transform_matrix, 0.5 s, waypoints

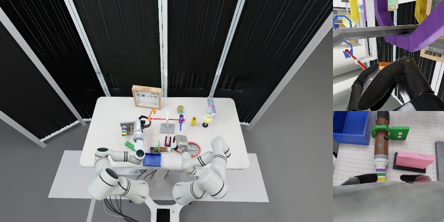R 352 -70 51, -4 61 -79, 100 6 0, 41, tips -18 93 115, -33 128 136, -29 87 77, -41 86 60, -60 81 54. L 492 114 159, 60 -80 0, 80 60 1, 32, tips 17 93 113, 42 119 139, 36 84 80, 49 85 63, 64 81 53. Camera -173 -37 1255, 56 2 -83, 3 -100 -1
right matrix: -0.046 0.998 -0.038 0.352 0.788 0.060 0.612 -0.070 0.614 -0.001 -0.790 0.051; gripper: 0.041; thumb: -0.018 0.093 0.115; index: -0.033 0.128 0.136; middle: -0.029 0.087 0.077; ring: -0.041 0.086 0.060; little: -0.060 0.081 0.054
left matrix: 0.006 0.797 0.605 0.492 0.002 0.605 -0.797 0.114 -1.000 0.006 0.002 0.159; gripper: 0.032; thumb: 0.017 0.093 0.113; index: 0.042 0.119 0.139; middle: 0.036 0.084 0.080; ring: 0.049 0.085 0.063; little: 0.064 0.081 0.053

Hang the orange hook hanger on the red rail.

right matrix: -0.046 0.998 -0.037 0.352 0.787 0.059 0.614 -0.070 0.615 -0.001 -0.789 0.051; gripper: 0.048; thumb: -0.017 0.094 0.114
left matrix: 0.023 0.880 0.474 0.503 -0.235 0.465 -0.853 0.049 -0.972 -0.092 0.217 0.144; gripper: 0.000
